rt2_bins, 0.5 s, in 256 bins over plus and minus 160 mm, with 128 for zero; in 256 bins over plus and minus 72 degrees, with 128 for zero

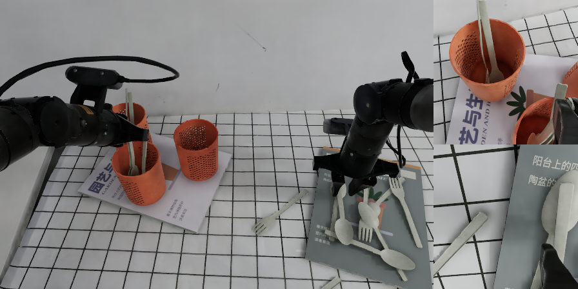R 355 -208 47, -3 0 -100, -16 -99 0, 23. L 411 203 176, 67 -18 -72, -26 -96 0, 2. Camera 2 24 580, 67 3 -74, 0 -100 -4

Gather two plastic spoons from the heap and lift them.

0 128 129 120 128 129 128 212 125 127 154 128 128 128 185
